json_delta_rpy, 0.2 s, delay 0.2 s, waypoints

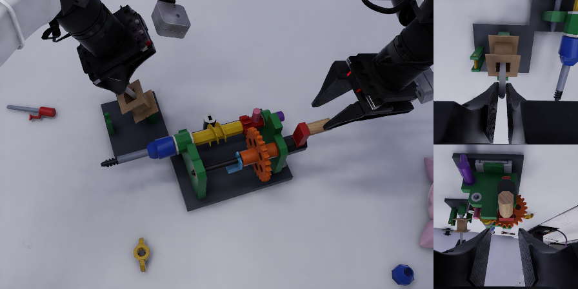R 346 -186 166, -6 33 -94, -95 -31 -5, 34. L 410 126 142, 11 -39 -92, -94 -35 3, 8. Camera 3 12 706, 47 -5 -88, -1 -100 5

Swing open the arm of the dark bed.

{"right": {"position": {"x": -0.2, "y": 0.0, "z": -0.2}, "rotation": {"roll": -0.4, "pitch": 0.5, "yaw": 0.0}, "grip": 0.39}, "left": {"position": {"x": 1.0, "y": -4.7, "z": 1.3}, "rotation": {"roll": -0.5, "pitch": -0.5, "yaw": 0.0}, "grip": 0.30}}
